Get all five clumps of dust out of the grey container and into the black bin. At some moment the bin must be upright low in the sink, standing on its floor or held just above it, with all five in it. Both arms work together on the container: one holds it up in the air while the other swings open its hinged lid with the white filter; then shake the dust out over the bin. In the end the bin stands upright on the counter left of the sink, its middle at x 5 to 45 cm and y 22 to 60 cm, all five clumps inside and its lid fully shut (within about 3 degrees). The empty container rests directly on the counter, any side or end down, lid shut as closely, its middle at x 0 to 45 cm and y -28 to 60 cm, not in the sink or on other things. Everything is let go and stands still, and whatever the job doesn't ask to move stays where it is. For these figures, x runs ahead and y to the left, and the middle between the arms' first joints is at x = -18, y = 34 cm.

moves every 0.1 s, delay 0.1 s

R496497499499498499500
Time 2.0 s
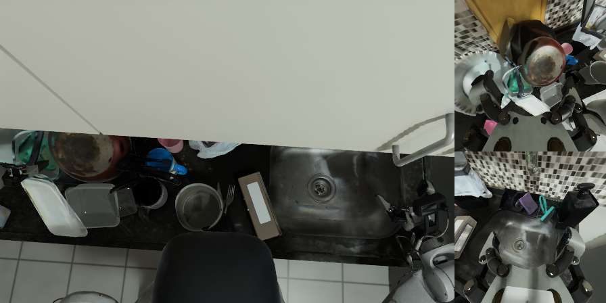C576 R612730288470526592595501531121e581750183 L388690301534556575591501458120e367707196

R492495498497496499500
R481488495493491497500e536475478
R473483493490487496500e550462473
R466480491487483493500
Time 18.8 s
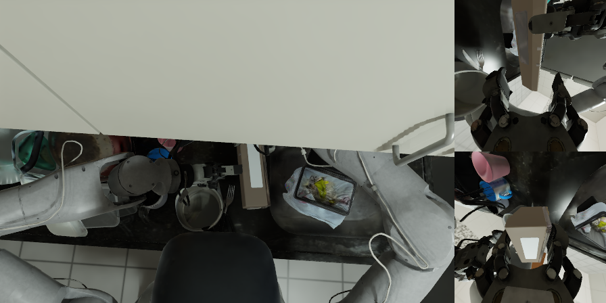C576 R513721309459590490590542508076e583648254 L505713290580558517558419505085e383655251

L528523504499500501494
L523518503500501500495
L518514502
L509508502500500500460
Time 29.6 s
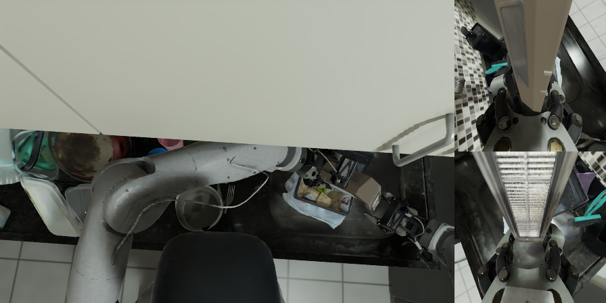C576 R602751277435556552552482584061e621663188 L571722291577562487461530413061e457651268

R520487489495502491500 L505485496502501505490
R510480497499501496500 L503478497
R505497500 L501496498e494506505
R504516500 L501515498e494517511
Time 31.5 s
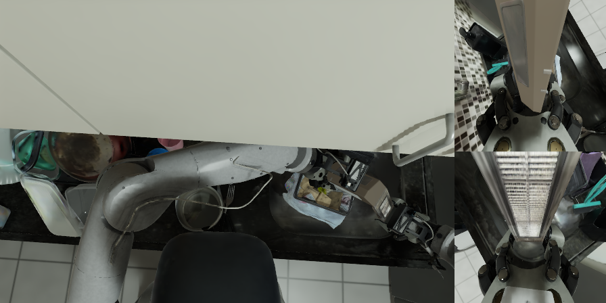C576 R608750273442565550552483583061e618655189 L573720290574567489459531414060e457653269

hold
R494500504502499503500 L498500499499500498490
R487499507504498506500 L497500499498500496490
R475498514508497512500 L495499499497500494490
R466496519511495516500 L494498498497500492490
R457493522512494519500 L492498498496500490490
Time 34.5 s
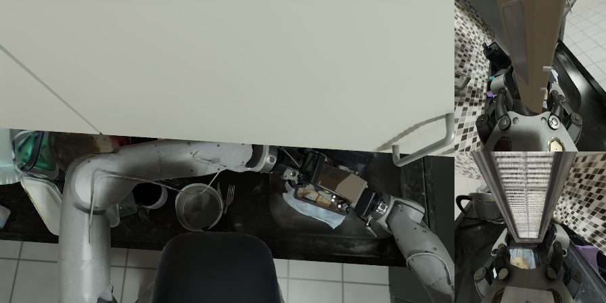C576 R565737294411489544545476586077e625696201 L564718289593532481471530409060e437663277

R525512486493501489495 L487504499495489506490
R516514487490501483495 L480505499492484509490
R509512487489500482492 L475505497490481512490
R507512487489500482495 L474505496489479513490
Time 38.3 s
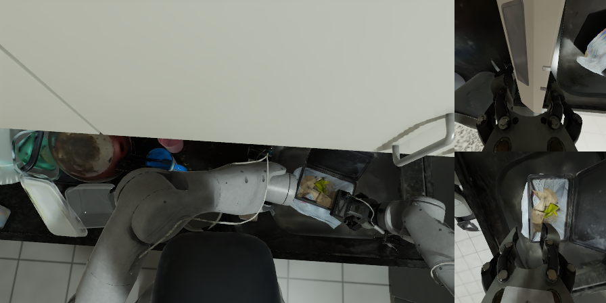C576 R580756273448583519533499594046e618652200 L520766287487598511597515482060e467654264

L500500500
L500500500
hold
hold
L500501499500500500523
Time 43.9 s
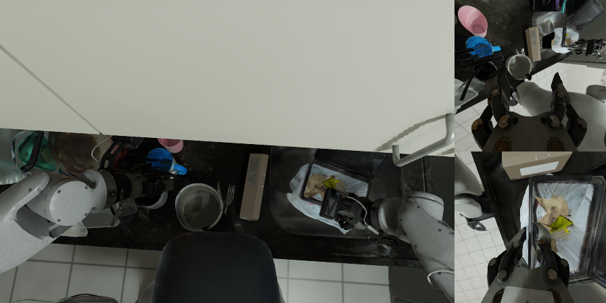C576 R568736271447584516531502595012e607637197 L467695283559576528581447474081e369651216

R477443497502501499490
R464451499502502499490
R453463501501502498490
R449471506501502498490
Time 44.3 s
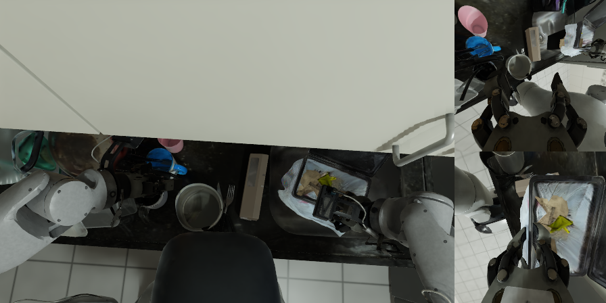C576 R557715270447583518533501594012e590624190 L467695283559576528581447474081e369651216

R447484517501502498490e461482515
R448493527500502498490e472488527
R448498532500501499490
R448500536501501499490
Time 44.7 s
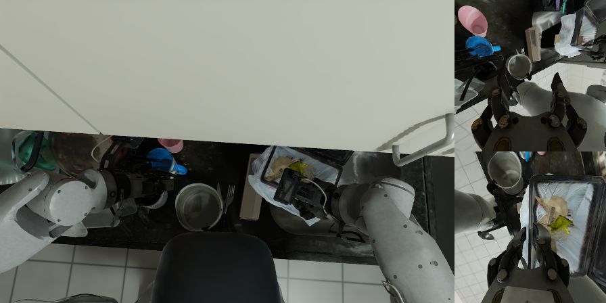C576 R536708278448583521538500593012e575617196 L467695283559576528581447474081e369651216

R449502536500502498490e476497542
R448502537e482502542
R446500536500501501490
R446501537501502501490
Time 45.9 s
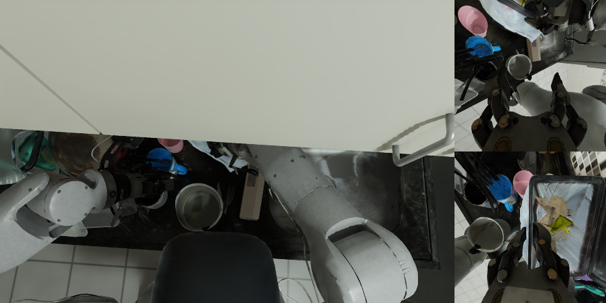C576 R490725314452584525545499589012e547626239 L467695283559576528581447474081e369651216

R495516499
R495510499
R496506500
R497505500
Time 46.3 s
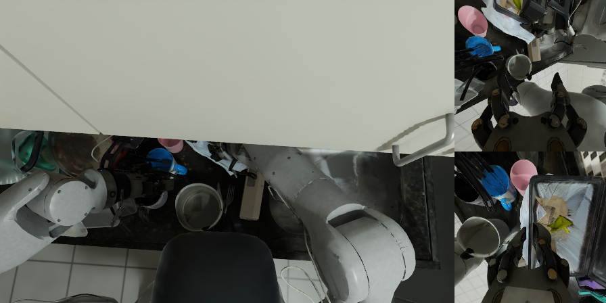C576 R489732314452584524545500589012e549629244 L467695283559576528581447474081e369651216

R498503501
R498502500e504502503
R499502500e503502503
R499502499
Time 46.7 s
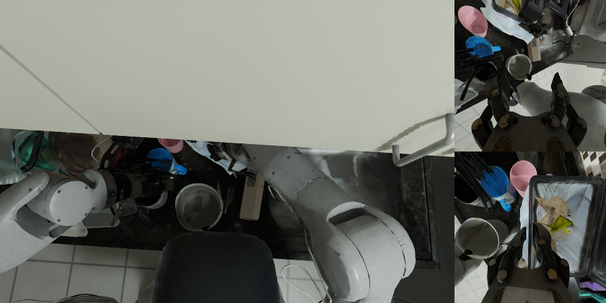C576 R489733314451584525545499589012e549629245 L467695283559576528581447474081e369651216

R499502499
R499502499
R499502499
R499502499
R499502499500501500525
R499502499500501500525
R499502498499500500520
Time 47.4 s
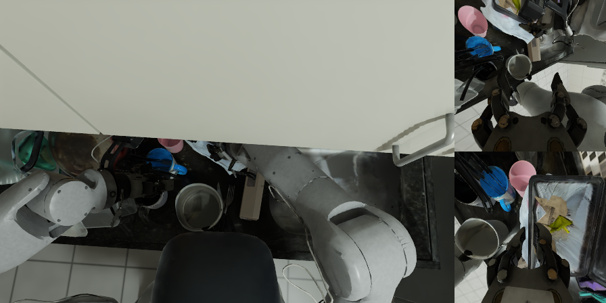C576 R489733315452584525545499589023e550629245 L467695283559576528581447474081e369651216

R498500499500500500505
hold
hold
hold
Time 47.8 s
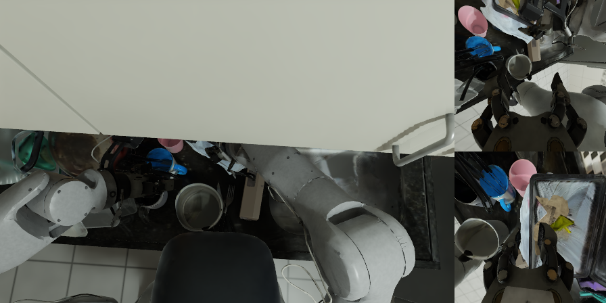C576 R489733314452584525545499589036e549629245 L467695283559576528581447474081e369651216

R503494498
R506489497
R517474495500500501500
R525463493500501502500
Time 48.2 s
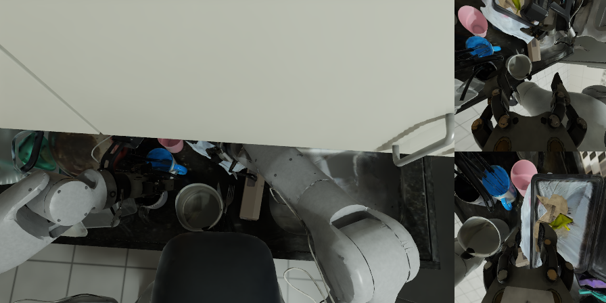C576 R490730313451584525545500589036e552628242 L467695283559576528581447474081e369651216

R536464504503505508500
R541471513504509514500e554497487
R546481518503511517500e560506493
R544483520503511520500
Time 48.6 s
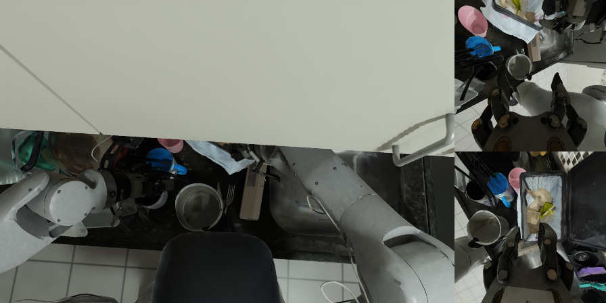C576 R503718314443576532551502586036e566624235 L467695283559576528581447474081e369651216

R544486521503512520500
R543487522503512519500
R537486525504512520515
R532486530504512520515e540526502
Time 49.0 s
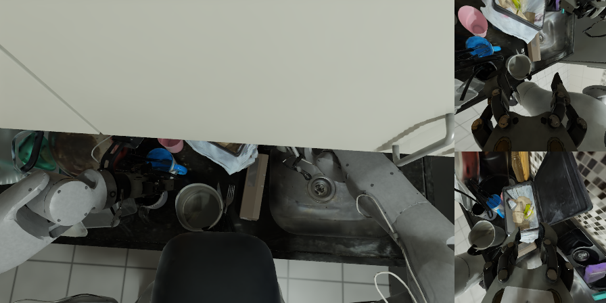C576 R519711323431556546562512578038e585630233 L467695283559576528581447474081e369651216

R524488531503511519524e533527507
R518488532503511518517
R511492523502507512515
R507496514501505507507
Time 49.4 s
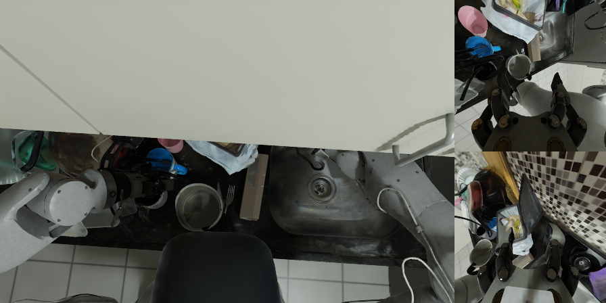C576 R528706334427535559568523570064e596638234 L467695283559576528581447474081e369651216

R503498507501502504500
R502500502
hold
hold
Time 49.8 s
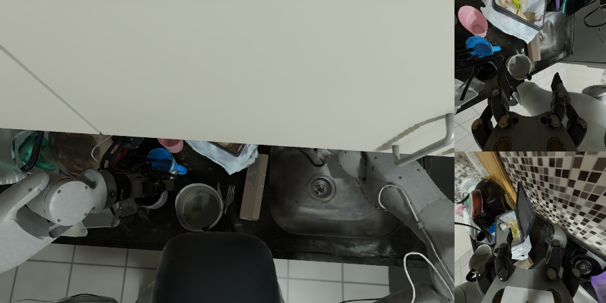C576 R529705336427531561569526568069e597640236 L467695283559576528581447474081e369651216

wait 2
R495502505
R490504509
R481507516
R476509520
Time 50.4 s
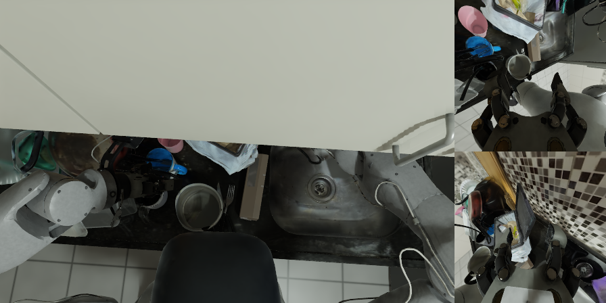C576 R527706339427530562569526568069e595641238 L467695283559576528581447474081e369651216

R476503506505498495500
R479496490509496492500
R481491478513493490500
R484491474515493488500
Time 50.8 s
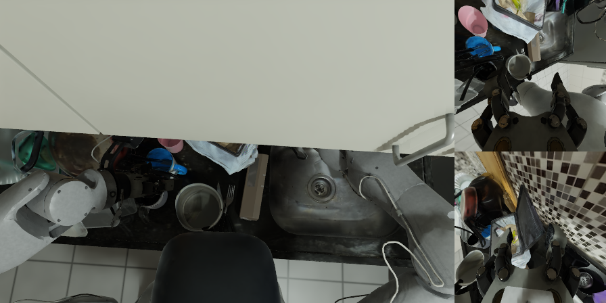C576 R518706340428531562568514572069e590640242 L467695283559576528581447474081e369651216

R486496472515493487500e501488486
R486498472515493488500e501490487
R486502473515494489500
R487506473515494488500
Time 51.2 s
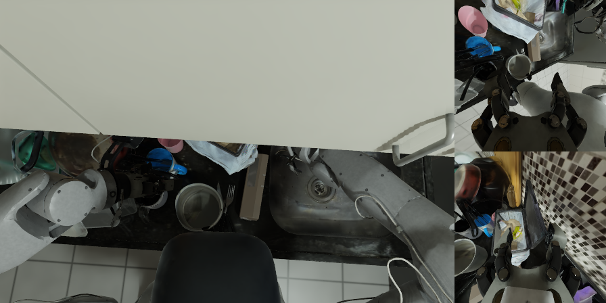C576 R513705331428530562561486578069e589635237 L467695283559576528581447474081e369651216

R487512473514493487500
R488514475514493487500
R490517479514493488500e491497503
R491518481514493488500e492500506
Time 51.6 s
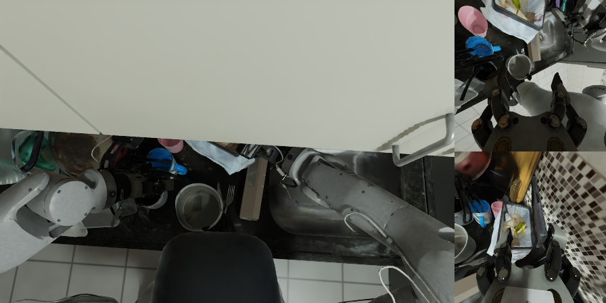C576 R508708322427530562549459577069e585632236 L467695283559576528581447474081e369651216

R494517485511495490500
R495516488509496491500
R503511486506497494500
R510508481503498497500
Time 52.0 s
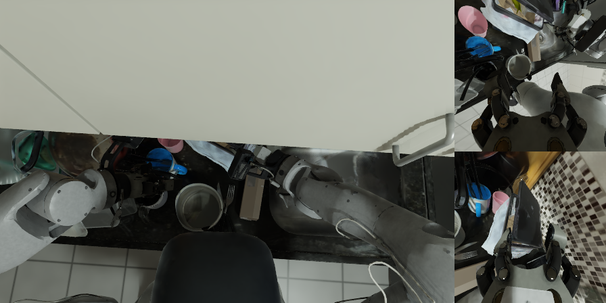C576 R506714316427531562536441572069e582631237 L467695283559576528581447474081e369651216

R516502481
R519499483
R526490486
R533483487
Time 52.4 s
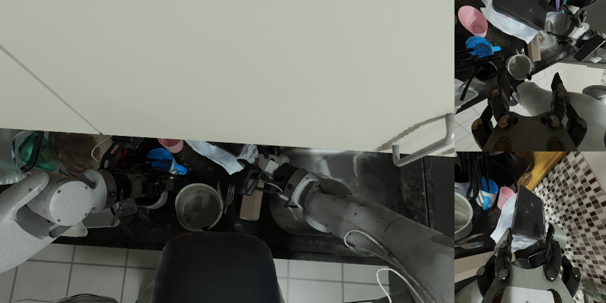C576 R511715308427531561534439572069e585629232 L467695283559576528581447474081e369651216

R529482492e521495466
R521487495e517499474
R511493498
R504497500
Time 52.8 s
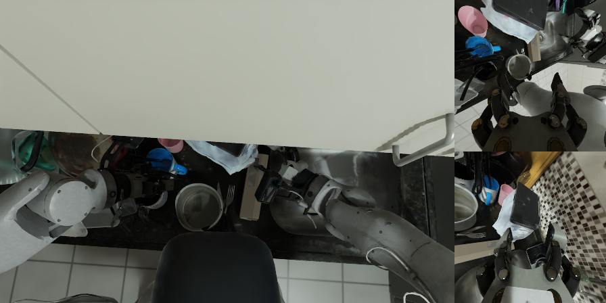C576 R521710305427531561534439572069e590627222 L467695283559576528581447474081e369651216

hold
hold
hold
hold
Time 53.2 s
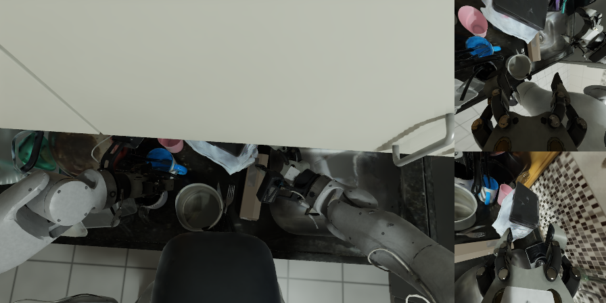C576 R521709305427531561534439571069e591627221 L467695283559576528581447474081e369651216

hold
hold
hold
hold
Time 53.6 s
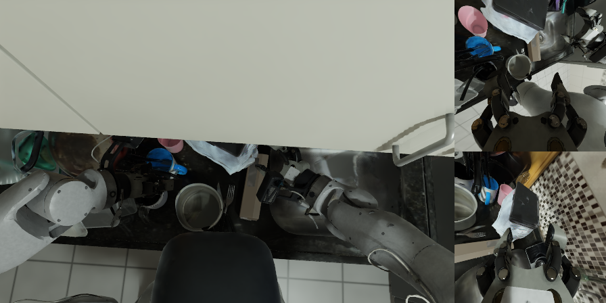C576 R521709304427531561534439571069e591627221 L467695283559576528581447474081e369651216

hold
hold
hold
hold
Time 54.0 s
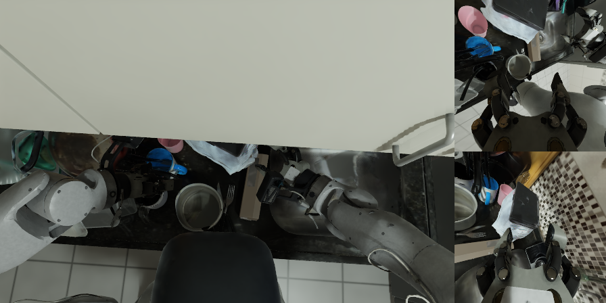C576 R521709304427531561534439571069e591627221 L467695283559576528581447474081e369651216

done
